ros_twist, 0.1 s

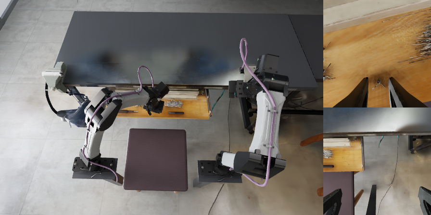R 275 -355 300, 46 -1 -89, 1 -100 2, 90. L 323 21 16, 24 -7 -97, -23 -97 2, 25. Camera -160 -33 977, 46 2 -89, 3 -100 -1

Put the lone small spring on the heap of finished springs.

right_twist: {linear: {x: 0.000, y: 0.000, z: 0.000}, angular: {x: 0.00, y: 0.00, z: 0.00}}
right_gripper: {position: 0.090}
left_twist: {linear: {x: 0.000, y: 0.000, z: 0.000}, angular: {x: 0.00, y: 0.00, z: 0.00}}
left_gripper: {position: 0.024}
